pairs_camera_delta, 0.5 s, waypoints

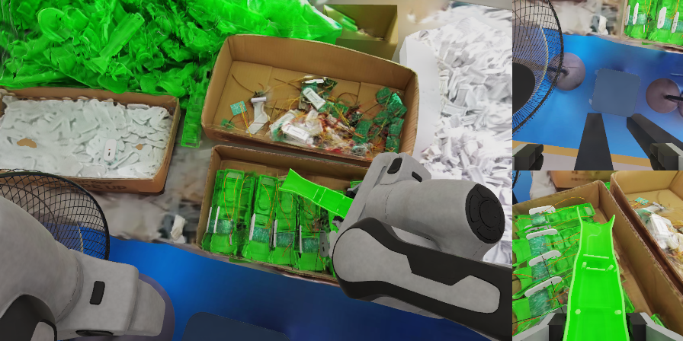R 159 66 775, -40 5 92, 47 -84 26, 42. L -202 183 526, 2 52 86, 100 4 -4, 78. Camera 859, 0 -49 -87

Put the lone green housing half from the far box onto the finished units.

R: position x=+1 y=+11 z=+27 rotation rx=+0.1 ry=+0.1 rz=+0.1 grip=-5
